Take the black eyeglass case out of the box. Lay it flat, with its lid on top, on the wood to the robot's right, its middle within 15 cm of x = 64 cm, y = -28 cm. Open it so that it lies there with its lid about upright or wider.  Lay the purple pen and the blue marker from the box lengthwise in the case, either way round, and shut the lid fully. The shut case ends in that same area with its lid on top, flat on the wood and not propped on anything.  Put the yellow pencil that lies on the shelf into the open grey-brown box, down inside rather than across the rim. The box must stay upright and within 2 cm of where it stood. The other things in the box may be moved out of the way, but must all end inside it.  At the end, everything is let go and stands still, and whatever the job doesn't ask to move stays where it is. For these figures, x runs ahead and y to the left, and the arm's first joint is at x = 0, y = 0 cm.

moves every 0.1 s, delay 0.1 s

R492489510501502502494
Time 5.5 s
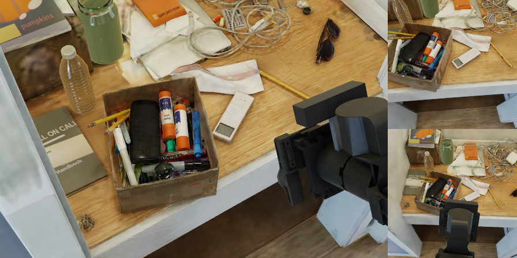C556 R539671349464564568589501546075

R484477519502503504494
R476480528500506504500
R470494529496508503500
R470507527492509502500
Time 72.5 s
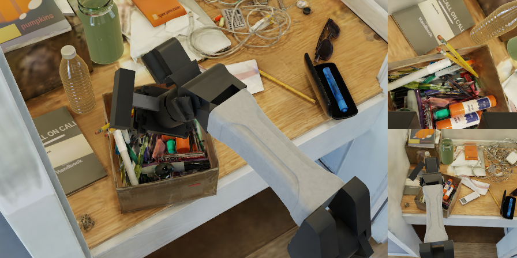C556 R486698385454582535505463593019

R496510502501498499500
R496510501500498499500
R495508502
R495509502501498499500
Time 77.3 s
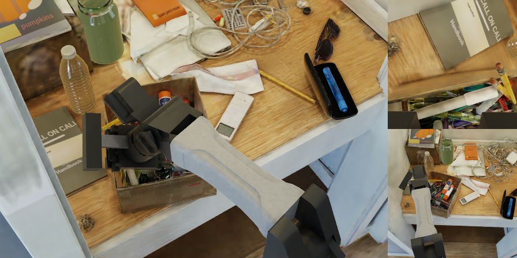C556 R474714377458587527492467594019

R499519491496499497500
R500520491496499496500
R500520491496499496500
R500518491496499497500
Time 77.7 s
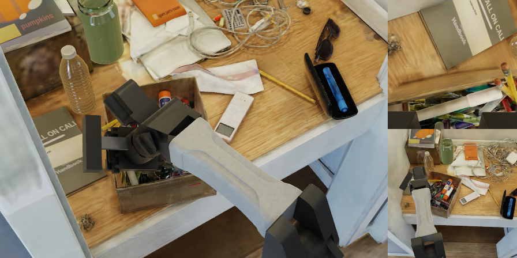C556 R474716376459587526491468594019

R499514492497499498500
R499511492498499498500
R499511492497499498500
R499512492497499498500
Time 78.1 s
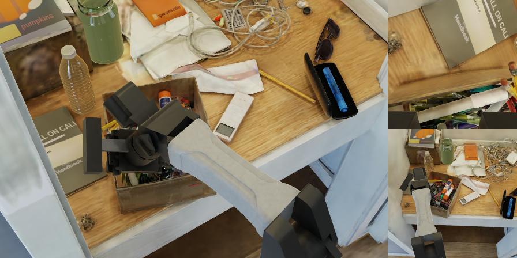C556 R474717376459588526491468594019

R499511492497499498500
R500511493498500498500
R501510495
R503508497
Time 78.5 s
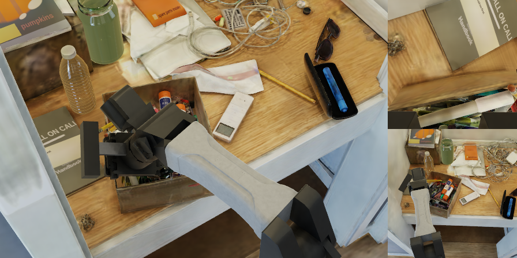C556 R473718375460588525490468594019

R504505499
R504505499
R504504499
R504500499
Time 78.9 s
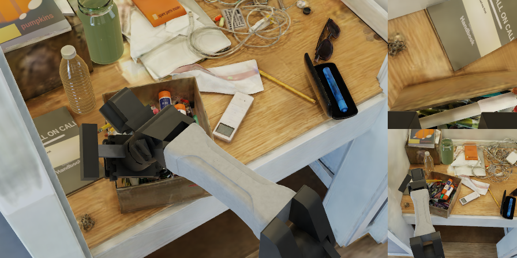C556 R473718375460588525490468594019

R503496500499501500500
R502487501501501502500
R502478501502501503500
R502472501503501504500
R502465501503501505500
R502463501504501505500
R500461502504501505500
R500463503504501505500
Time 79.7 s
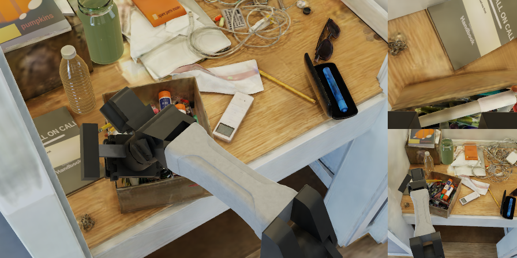C556 R474717374460588525490469594019

R498463504505501506500
R496462507506501507500
R496462507506501507500
R496462507506501507500
R496462507506501507500
